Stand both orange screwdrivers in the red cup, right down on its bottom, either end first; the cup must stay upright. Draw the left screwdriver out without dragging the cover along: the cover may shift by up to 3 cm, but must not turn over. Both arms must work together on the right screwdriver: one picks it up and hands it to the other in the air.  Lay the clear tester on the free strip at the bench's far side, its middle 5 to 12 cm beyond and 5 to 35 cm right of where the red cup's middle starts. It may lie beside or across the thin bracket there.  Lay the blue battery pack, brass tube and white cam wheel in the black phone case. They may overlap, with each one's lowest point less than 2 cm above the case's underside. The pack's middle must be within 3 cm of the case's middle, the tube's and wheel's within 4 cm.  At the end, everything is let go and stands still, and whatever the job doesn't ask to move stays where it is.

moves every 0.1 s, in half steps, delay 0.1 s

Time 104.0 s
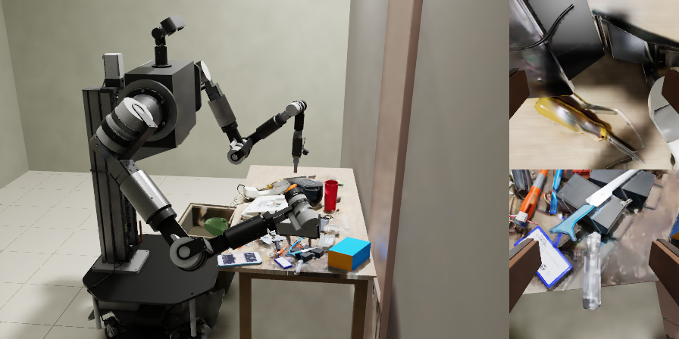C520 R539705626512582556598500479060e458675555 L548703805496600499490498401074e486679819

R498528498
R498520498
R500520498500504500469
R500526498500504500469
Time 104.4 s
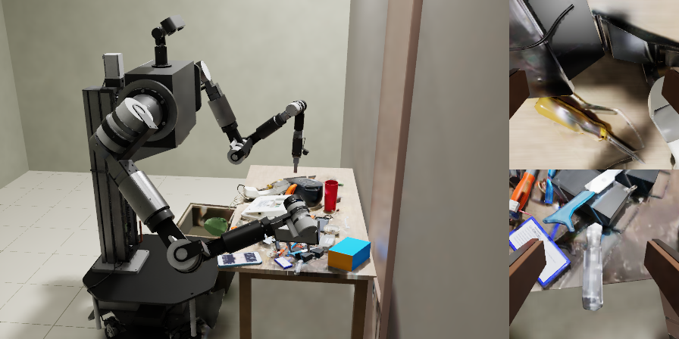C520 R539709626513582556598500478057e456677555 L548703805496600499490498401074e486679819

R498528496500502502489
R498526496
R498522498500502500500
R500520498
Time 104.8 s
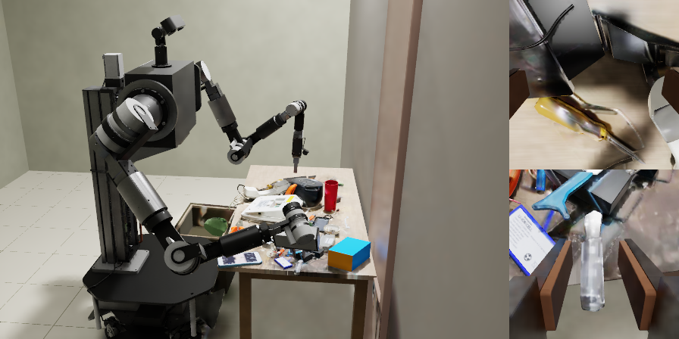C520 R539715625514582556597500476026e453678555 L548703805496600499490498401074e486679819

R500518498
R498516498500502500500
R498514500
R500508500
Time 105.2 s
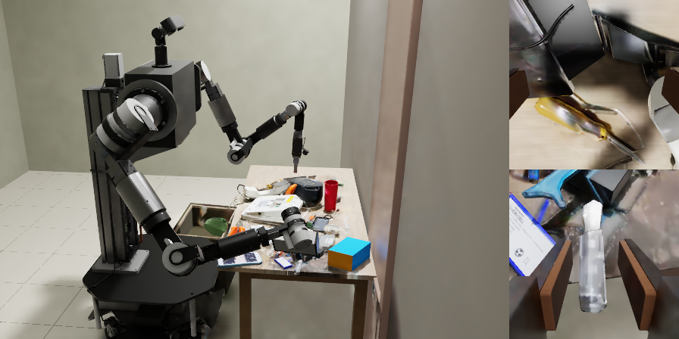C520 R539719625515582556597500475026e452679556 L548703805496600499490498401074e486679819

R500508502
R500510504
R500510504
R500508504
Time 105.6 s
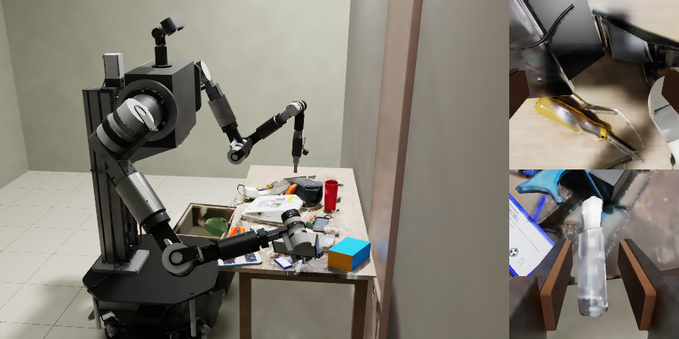C520 R539720625515582556597500475026e451680556 L548703805496600499490498401074e486679819

R500508504
R500508504
R500508504
R500506504
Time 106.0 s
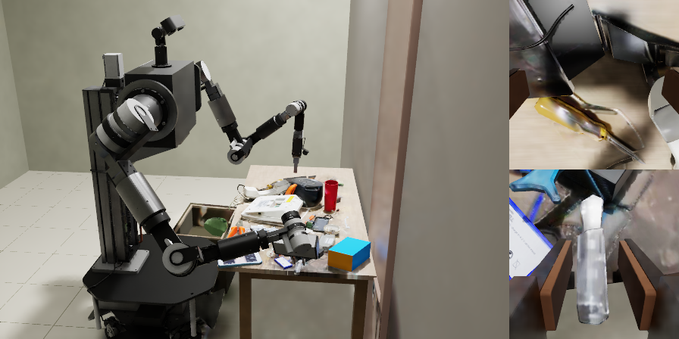C520 R539722626515582556597500475026e451680557 L548703805496600499490498401074e486679819

R500504504
R500504502
R500506502
R500506502
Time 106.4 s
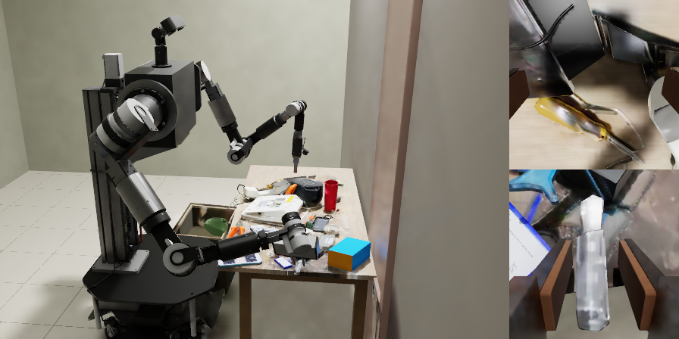C520 R540723626515582556597500475026e451680557 L548703805496600499490498401074e486679819

R500504502
R500504502
R500506502500502500500
R500506502
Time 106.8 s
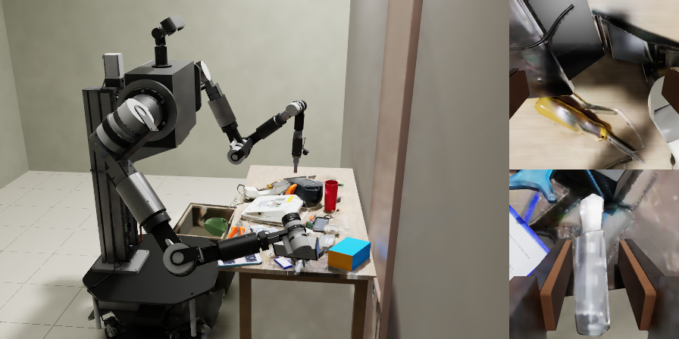C520 R540724627515582556597500474026e451681558 L548703805496600499490498401074e486679819

R498504504
R500504504
R500504502
hold
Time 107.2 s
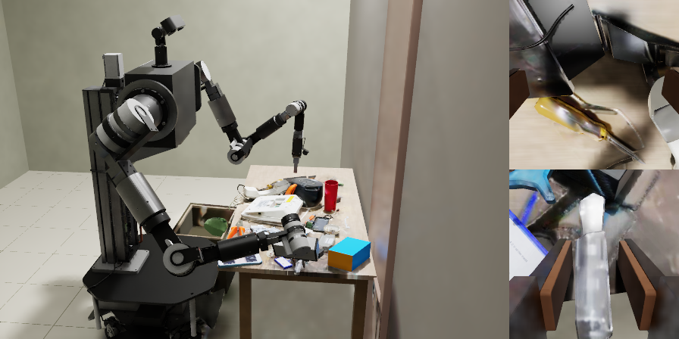C520 R540725627515582556597500474026e451681558 L548703805496600499490498401074e486679819

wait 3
R500500500500500500495
R500500500500500500495
R500500500500500500492
R500500500500500500492
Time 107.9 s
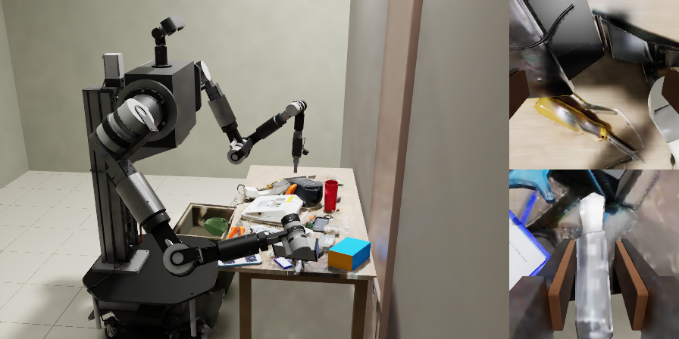C520 R540725627515582556596500474020e451681558 L548703805496600499490498401074e486679819

R500500500500500500492
R500500500500500500493
R500500500500500500494
R500500500500500500495
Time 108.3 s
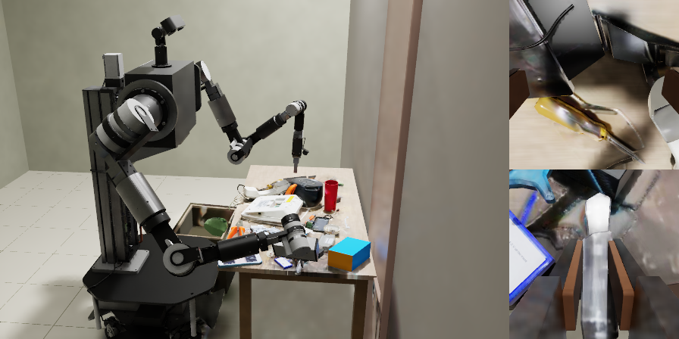C520 R540725627515582556596500474014e451681558 L548703805496600499490498401074e486679819

R500500500500500500495
R500488500500500500506
R500476500
R502472500
R502474500
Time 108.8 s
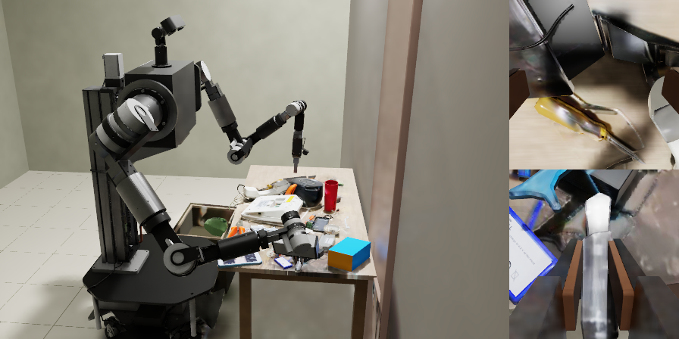C520 R539722627515582556597500474014e451681558 L548703805496600499490498401074e486679819

R500472500
R500472500
R502472500
R502472500
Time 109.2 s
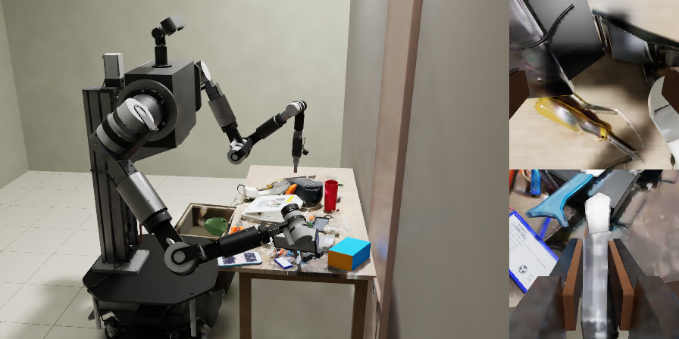C520 R539717628515582556597500474014e453679557 L548703805496600499490498401074e486679819

R502470500
R502472498
R500472498
R500472500
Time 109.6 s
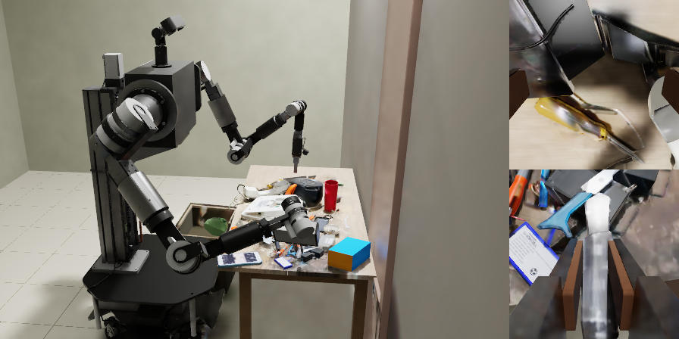C520 R539711627515582556597500474014e455678556 L548703805496600499490498401074e486679819

R502472500
R502472500
R502484500
R502496500
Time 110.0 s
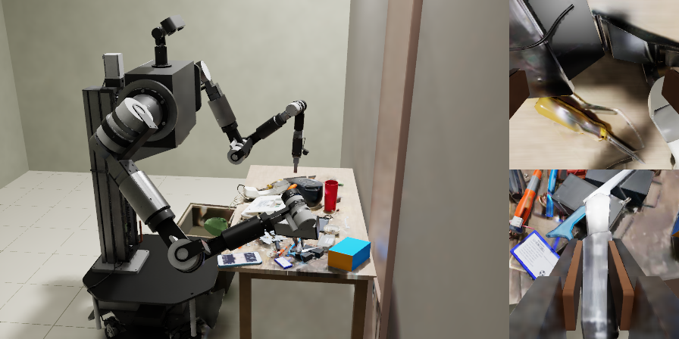C520 R539706627515582556597500474014e457677556 L548703805496600499490498401074e486679819

hold
hold
R514498503500504500500e507500507
R554496515502514498500e523498530
R601492530504524496500e544494558
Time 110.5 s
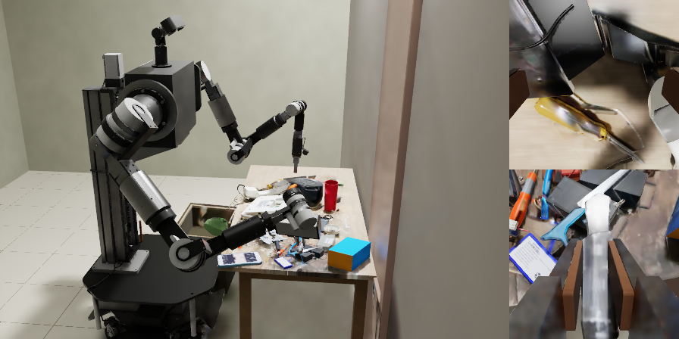C520 R543705628517582555596500471014e459676559 L548703805496600499490498401074e486679819

R633490545506532497500e560486582
R649492562508538497500e571478604
R648498578506538499500e572468619
R632502597504534502500e571456630
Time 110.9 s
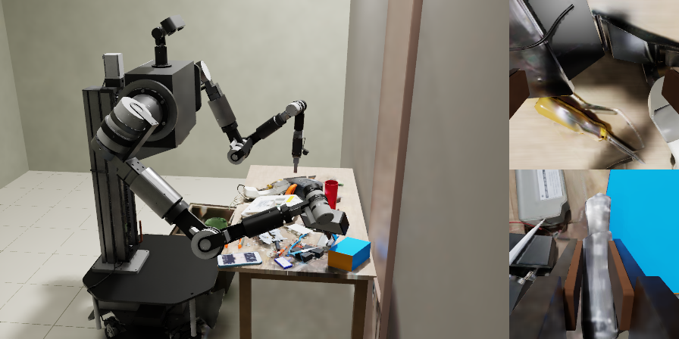C520 R572704638533579551585499447014e471672577 L548703805496600499490498401074e486679819

R606506614502528504500e561448633
R576510621498522504500e549444628
R549510624496514504500e536444615
R523512612496508504500e524450596
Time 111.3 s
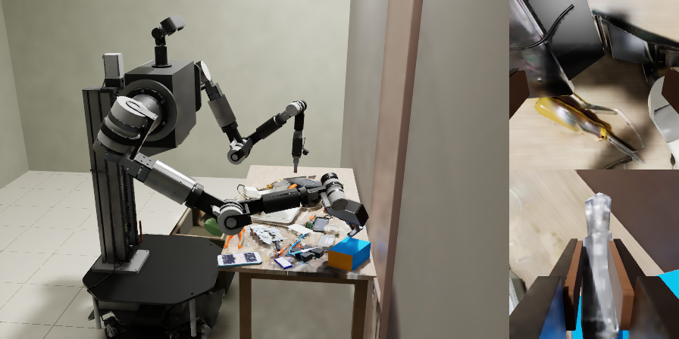C520 R593707661541580543572501431014e483662603 L548703805496600499490498401074e486679819

R507510592496504502500e513462573
R501506554e506478542
R500500522e502490516
R498500504
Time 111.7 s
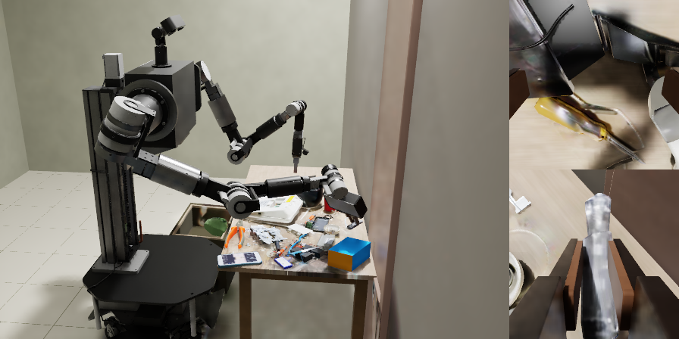C520 R596709676541582540570500429014e486655616 L548703805496600499490498401074e486679819

hold
hold
hold
R500512500
R500524500
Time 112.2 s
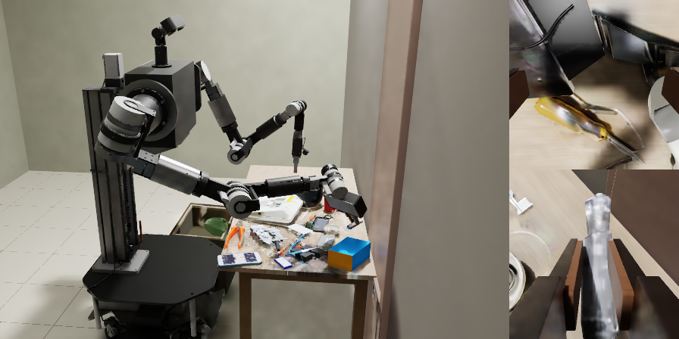C520 R596709677541582541570500429014e486655617 L548703805496600499490498401074e486679819

R500528500
R500524500
R498524500
R498528500
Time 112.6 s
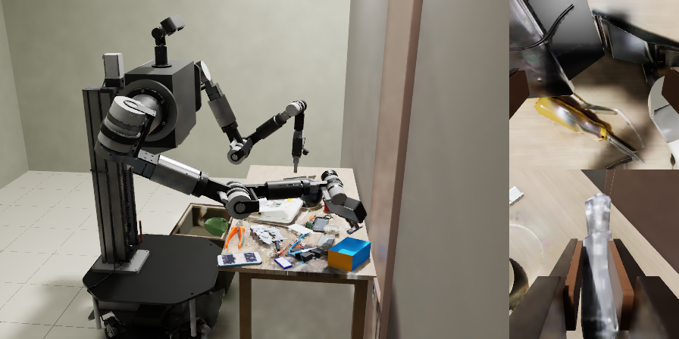C520 R596714676541582540570500428014e485655617 L548703805496600499490498401074e486679819

R500530500
R500528500
R500520500
R500520500
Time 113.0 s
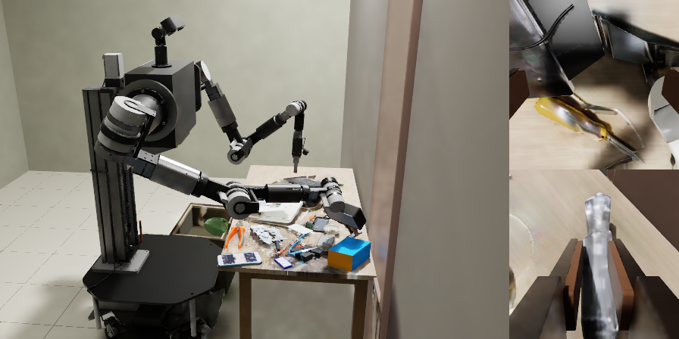C520 R595721676541582540570500428014e485656617 L548703805496600499490498401074e486679819

R500524502
R500518502
R500510500
R500504500500500500514
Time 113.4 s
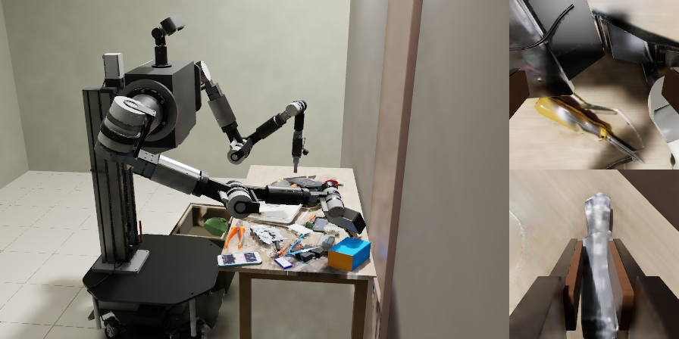C520 R595725677541582540570500428014e486655617 L548703805496600499490498401074e486679819

R500500500500500500514
R500500500500500500506
hold
hold
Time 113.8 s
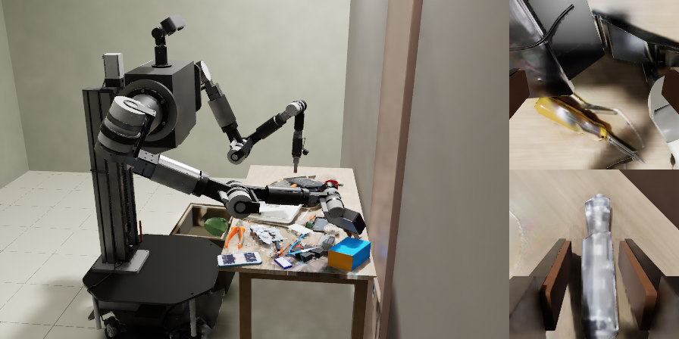C520 R595725677541582540570500429027e486655617 L548703805496600499490498401074e486679819

hold
R500488500
R500476500
R500472500
R500472500
R500478500
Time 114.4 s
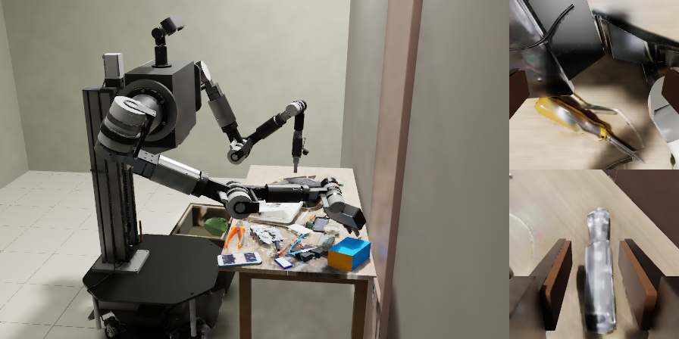C520 R595720677541582541570500429027e485655617 L548703805496600499490498401074e486679819

R500478500500500500513
R500476500500500500513
R502474498500500500505
R502472498
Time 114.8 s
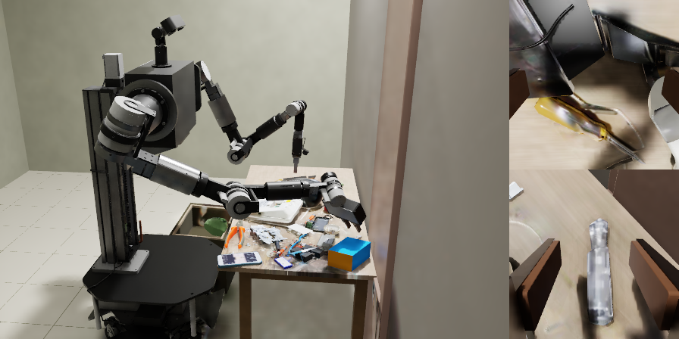C520 R595715677541582541570501429039e485655617 L548703805496600499490498401074e486679819

R502470500
R502472500
R500472500
R500484500
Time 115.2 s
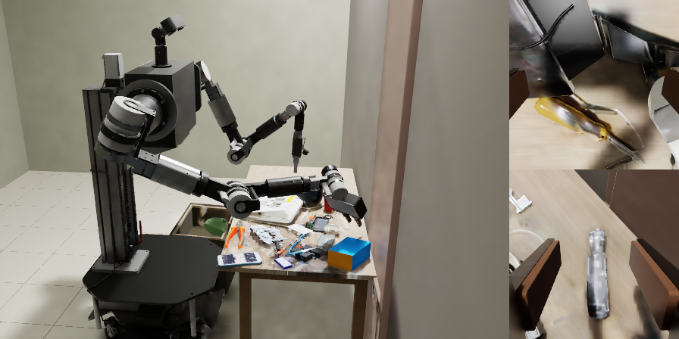C520 R595709677541582541570501429040e486655617 L548703805496600499490498401074e486679819

R502484500498500498507
R500476500498500500507
R500470500
R502470500
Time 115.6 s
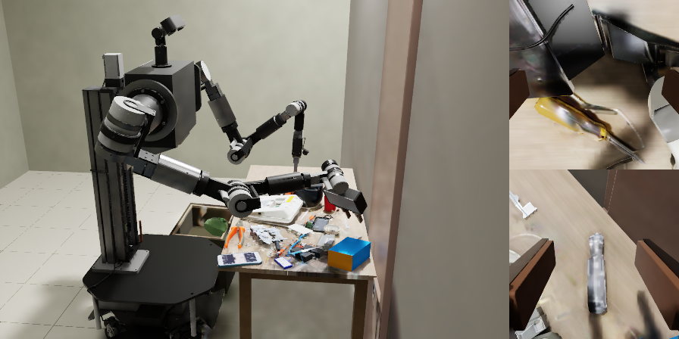C520 R595705677541582540570500429046e486654617 L548703805496600499490498401074e486679819

R502478500
R502490500
hold
hold
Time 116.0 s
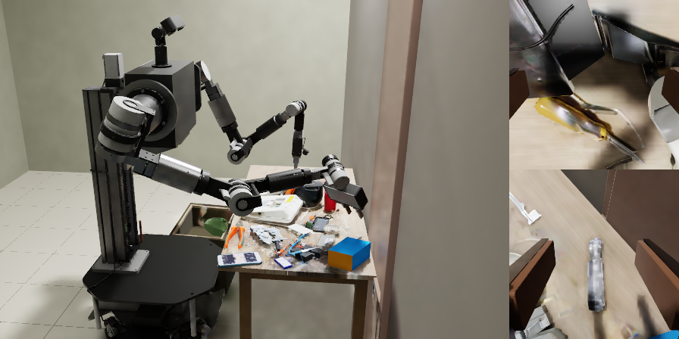C520 R595701677541582540570500429046e487653616 L548703805496600499490498401074e486679819

hold
R498500496500498500500e498506496
R490504485498492500500e496510484
R479510468496484500500e497514470
R469514453494476503500e496520458
R458518442494470505500e497520448
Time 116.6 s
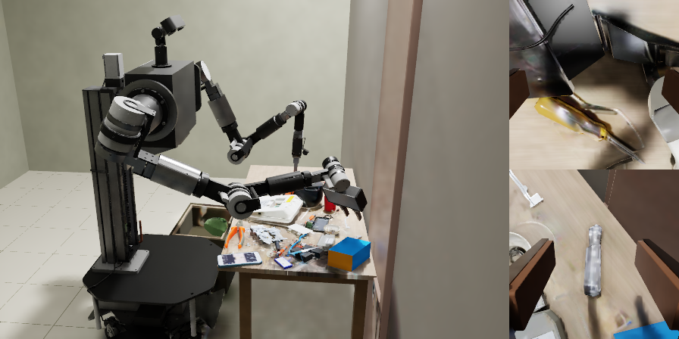C520 R593702673538583541575499433046e487655613 L548703805496600499490498401074e486679819

R447518435494464503500e494524438
R435518430494456503500e489526431
R422516425494452503500e488524425
R412514422496448502500e482526419
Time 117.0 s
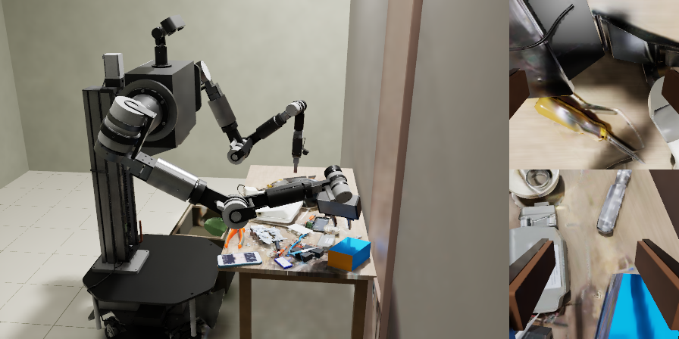C520 R579705659520586547592499462046e485660599 L548703805496600499490498401074e486679819

R402514421498444502500e478524420
R398510424502444502500e474522420
R394508426504444502500e472520422
R394504428504446502500e471516429
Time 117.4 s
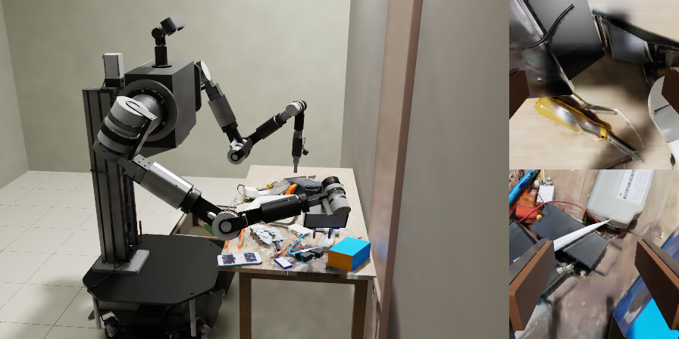C520 R560707645500586551600500499046e482664584 L548703805496600499490498401074e486679819

R403500435506452501500e472514437
R412498440506458501500e472512442
R427498451506464501500e477508454
R444498463506474501500e482506466
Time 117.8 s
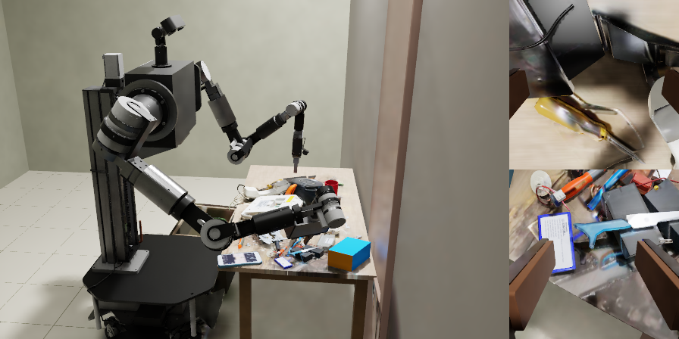C520 R536707630478583551592501539046e476667569 L548703805496600499490498401074e486679819

R468500479504486500500e488504479
R487502491e495502492
hold
hold
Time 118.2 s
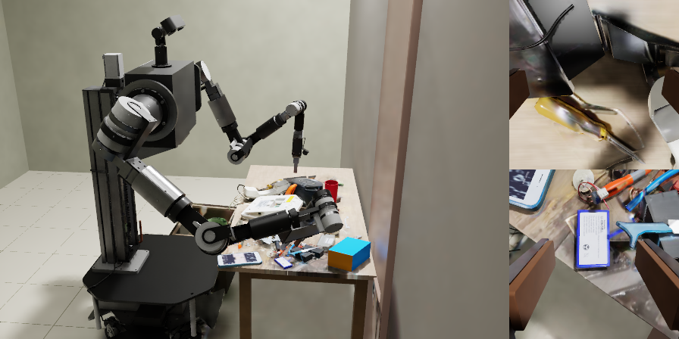C520 R530707626473582551588500548046e473668565 L548703805496600499490498401074e486679819

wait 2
R497534508e493508507
R490602523e478528518
R484616524e474532523
R487558509e487516513
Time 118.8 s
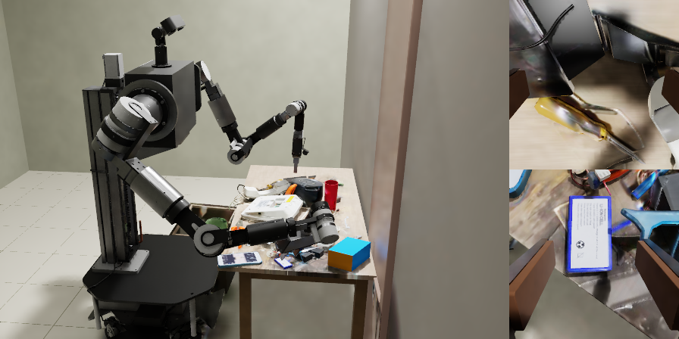C520 R529720628473582551588499548046e470671567 L548703805496600499490498401074e486679819

R494512503
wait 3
R500502502
R498504504
R498506504
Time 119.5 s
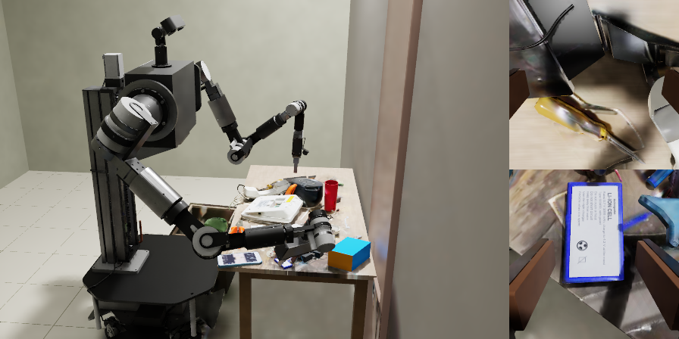C520 R528724630473582551588500548046e469673568 L548703805496600499490498401074e486679819

R498508504
R498504502500498500495
R498502500500498500495
R500500500500500500489
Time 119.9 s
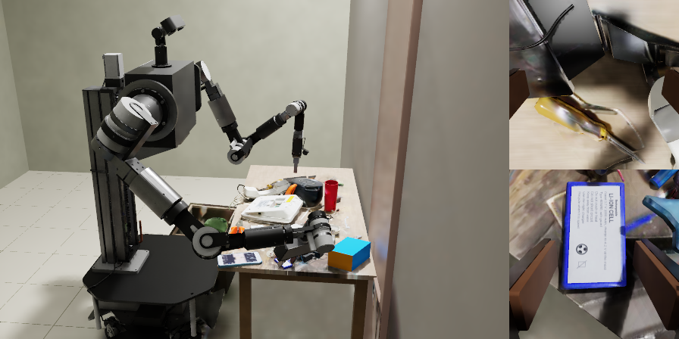C520 R528726630472582551587500548043e468674569 L548703805496600499490498401074e486679819

R500500500500500500489
R500500500500500500489
R500500500500500500489
R500500500500500500495
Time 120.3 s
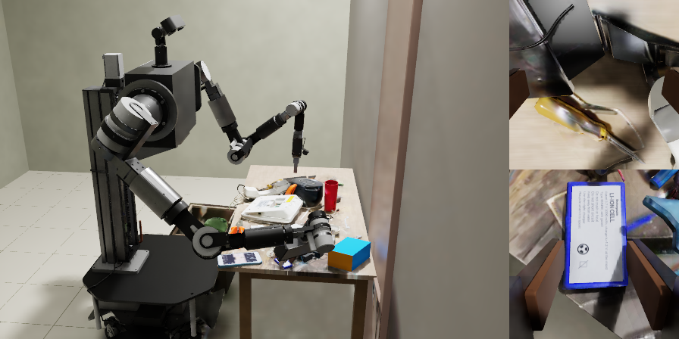C520 R528726630472582550587500549035e468674569 L548703805496600499490498401074e486679819

R500500500500500500495
R497500490500500500495
R494498479500500500505
R493498475
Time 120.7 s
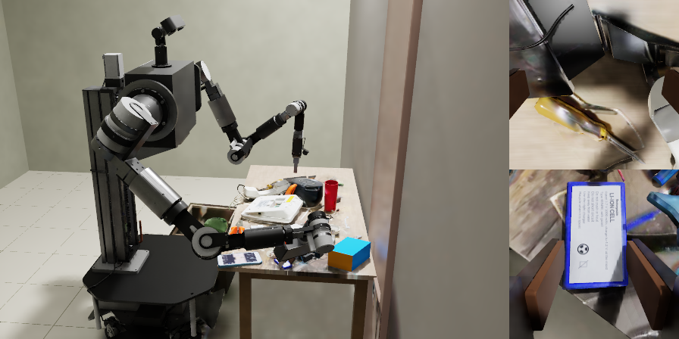C520 R527726629472582550587500549035e468674568 L548703805496600499490498401074e486679819

R493498475
R497488486
R500476496
R502472498
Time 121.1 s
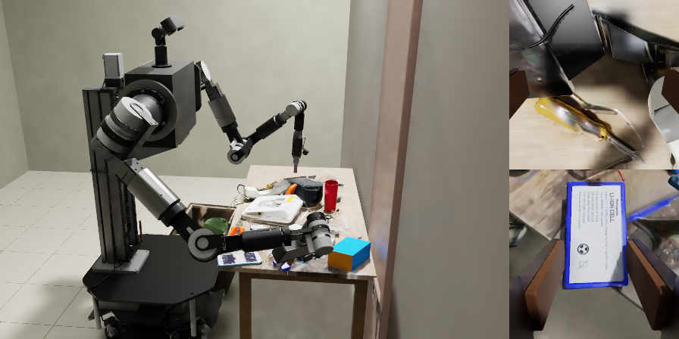C520 R526724625472582550587500549035e467674565 L548703805496600499490498401074e486679819

R502472498
R500482500
R500482500
R500474498
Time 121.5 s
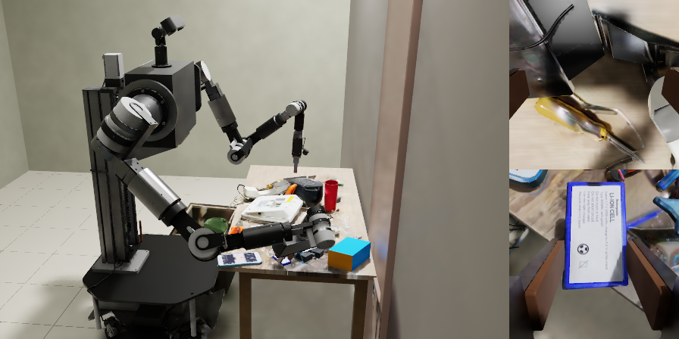C520 R526719625472582550587500549035e468673564 L548703805496600499490498401074e486679819

R502470498
R502472498
R502482500
R500494500
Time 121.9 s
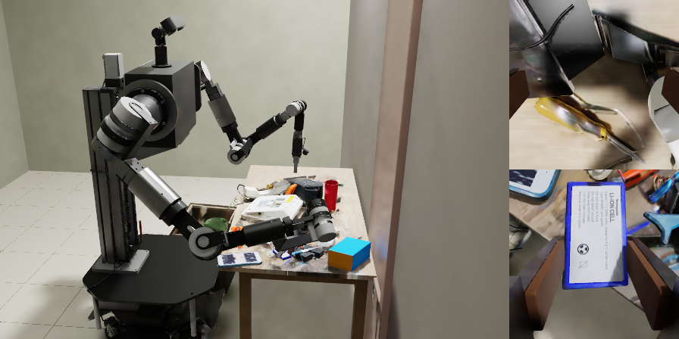C520 R526713624472582550587500549035e469672564 L548703805496600499490498401074e486679819

hold
hold
hold
R511502513498504500500e507498509
R543506546498516500500e519496534
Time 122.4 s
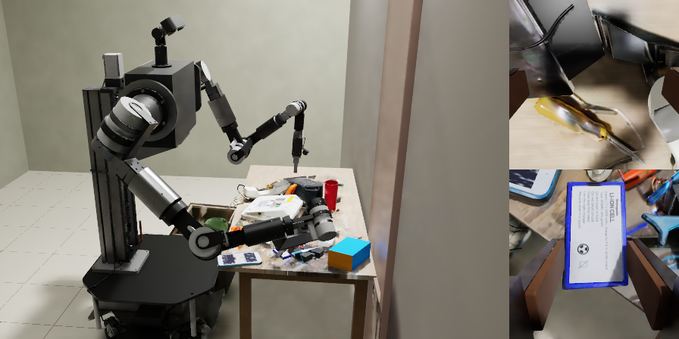C520 R527713625473582550588500548035e470671565 L548703805496600499490498401074e486679819

R579510589498532500500e533494565
R603512628498544500500e541488592
R614508655498550498500e543482612
R612504674500552500500e543474626
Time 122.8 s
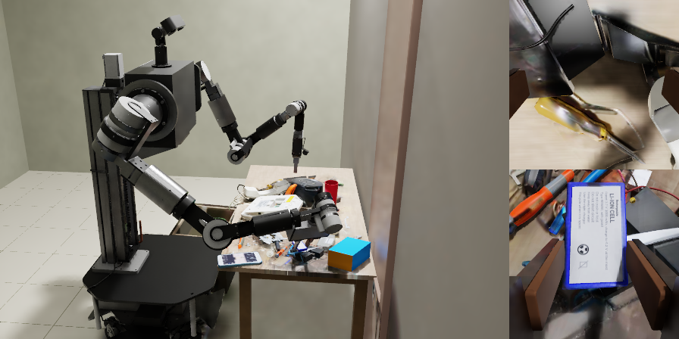C520 R545716646488583554598500522035e476669580 L548703805496600499490498401074e486679819

R601500685502550500500e538466635
R582496681500548500500e527460632
R559490671502540500500e518458621
R541488647504532500500e508462604
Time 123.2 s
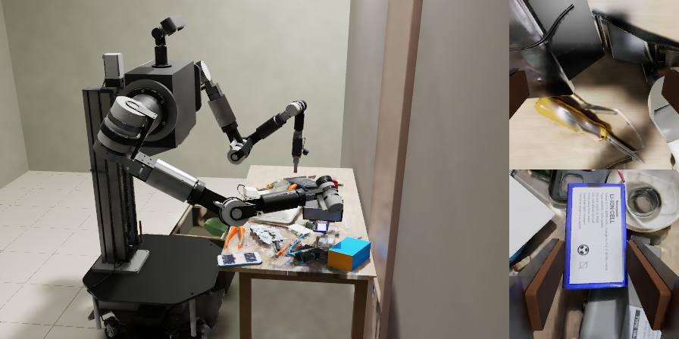C520 R566716684509583555599500483035e483662606 L548703805496600499490498401074e486679819

R521488612504524498500e502470578
R509492567502512498500e499484546
R502498524e502490518
R501498506
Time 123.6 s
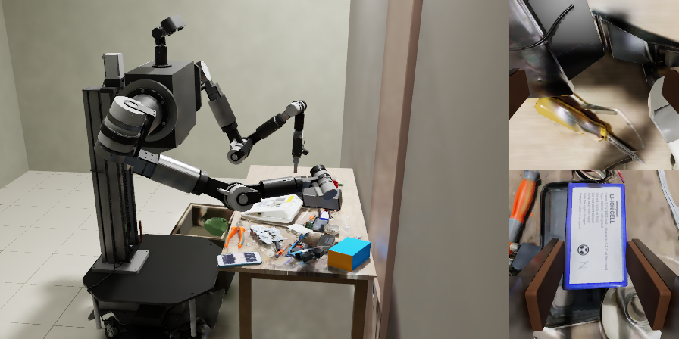C520 R571714703518582555595500469035e483657621 L548703805496600499490498401074e486679819

hold
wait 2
R494510503
R486518505
R482522506
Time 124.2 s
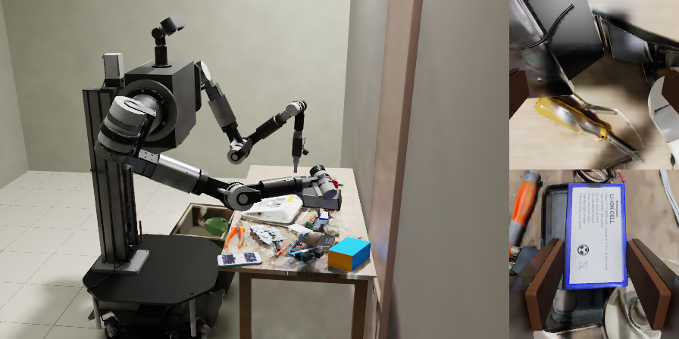C520 R570715704518582555595500469035e483657621 L548703805496600499490498401074e486679819

R486522505
R490524503
R494524501
R496520500
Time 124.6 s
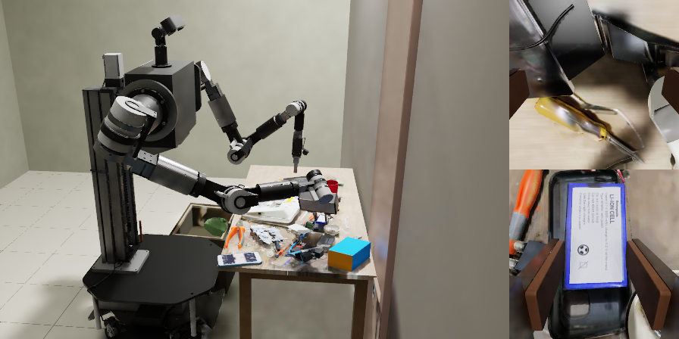C520 R568720705518582555595500468035e481660622 L548703805496600499490498401074e486679819

R498514502
R500510502
R500506500500500500514
R500502500500500500508
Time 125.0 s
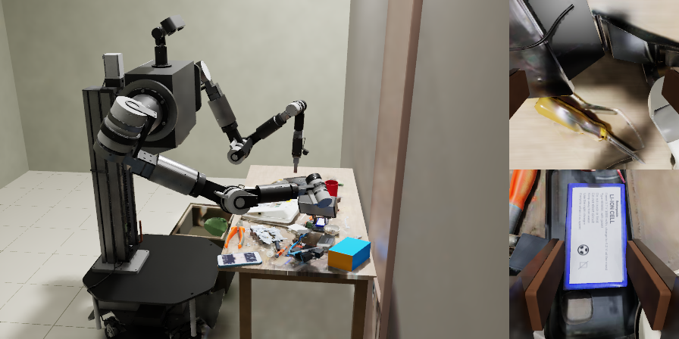C520 R567723705518582555595500468038e480660622 L548703805496600499490498401074e486679819

hold
hold
hold
hold
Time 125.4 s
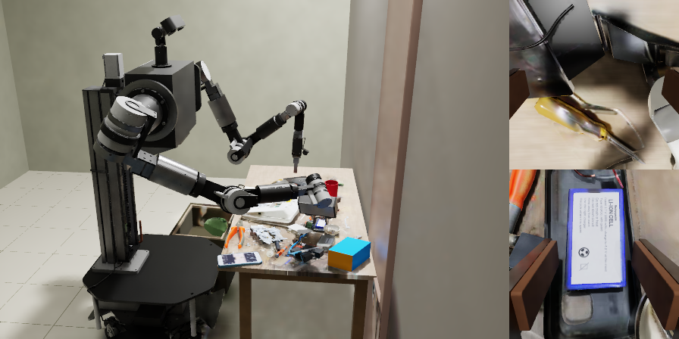C520 R567723705518582554595500468042e480660622 L548703805496600499490498401074e486679819

hold
R500488500
R500476500
R500472498
R500484498
R502484500500500500495
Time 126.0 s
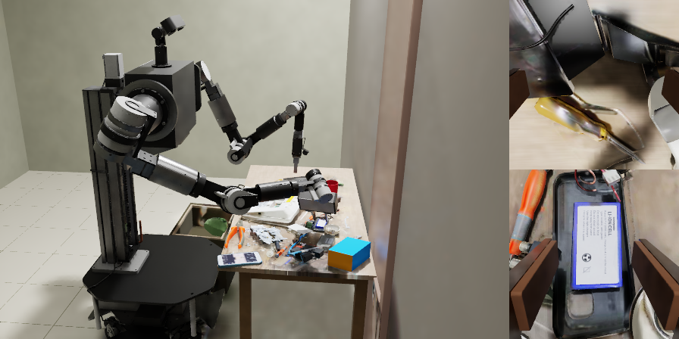C520 R567719705518582555595500469042e481660621 L548703805496600499490498401074e486679819

R500476500500500500495
R500472500500500500489
R500484500500502500489
R502494500500502500491
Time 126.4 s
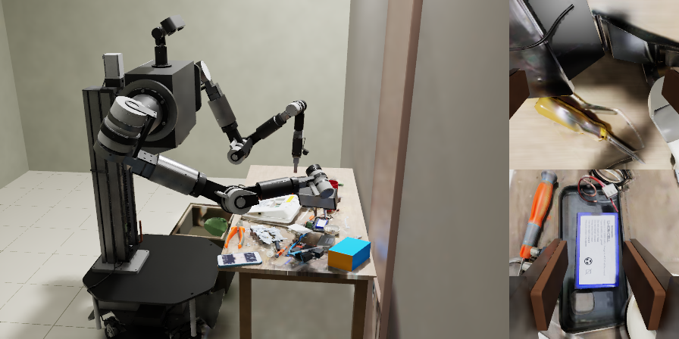C520 R567715705518582555595500469032e481660621 L548703805496600499490498401074e486679819

R500500498500500500495
hold
hold
hold
